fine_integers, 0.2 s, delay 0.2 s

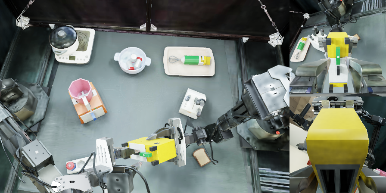R -153 -44 168, -33 91 25, 88 21 42, 48. L -198 -7 247, 42 -74 -53, -88 -20 -42, 27. Camera -305 -25 877, 41 1 -91, 7 -100 2
-15319,-4405,16843,-5518,-13558,-13944,4792,-19796,-746,24651,17863,-18045,13658,2673

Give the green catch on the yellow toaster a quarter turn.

-15325,-4387,16857,-5502,-13534,-13957,376,-19391,-1514,24006,17883,-18042,13651,2584
